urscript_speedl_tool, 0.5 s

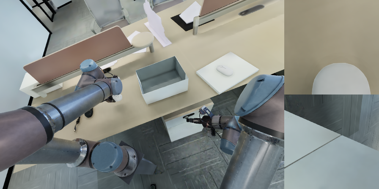R 95 891 322, -75 56 35, -64 -75 -18, 0. L -370 679 452, 1 100 -1, 14 0 99, 58. Camera 1012, -21 82 53, 97 25 0

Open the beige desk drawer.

speedl(in_tool([0.000, 0.000, 0.000, 0.00, 0.00, 0.00]), a=5) # right
rq_move(255) # right
speedl(in_tool([-0.001, 0.000, -0.058, 0.01, 0.00, -0.35]), a=5) # left
rq_move(203) # left
